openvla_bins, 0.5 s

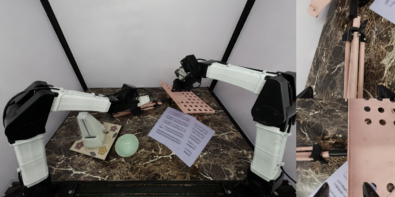R 178 -54 683, -26 32 91, 96 -3 29, 47. L -45 30 687, 40 0 92, 30 95 -13, 85. Camera 580, -1 -76 -65

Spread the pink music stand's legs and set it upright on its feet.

128 129 128 128 128 128 123 134 129 134 129 130 134 228
